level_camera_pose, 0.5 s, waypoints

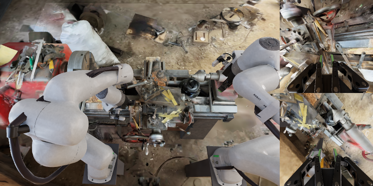R 421 763 421, -1 100 8, 74 -5 67, 47. L -80 969 413, 30 93 20, -94 26 21, 32. Camera 1129, -1 89 45, 100 2 0
R605691355499600508574495567047 L480742353530593520406526521032

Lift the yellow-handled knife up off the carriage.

R583701349494599490527511596041 L495759320501597525406510467031
